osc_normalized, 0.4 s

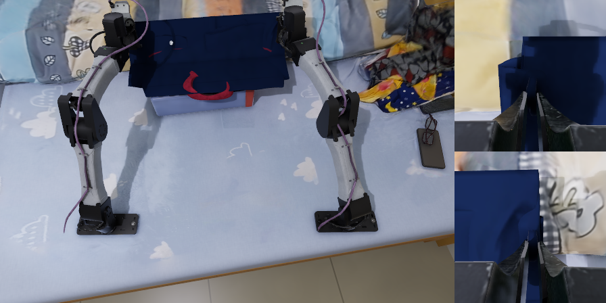R 675 -224 214, 94 1 -33, 2 -100 1, 9. L 663 343 210, 94 4 -34, 5 -100 1, 9. Camera -209 -21 983, 44 1 -90, -1 -100 -2

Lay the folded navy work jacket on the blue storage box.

[0.001, -0.003, -0.055, 0.006, 0.022, 0.004, 1.00, 0.007, 0.000, -0.015, 0.002, 0.003, -0.001, 1.00]
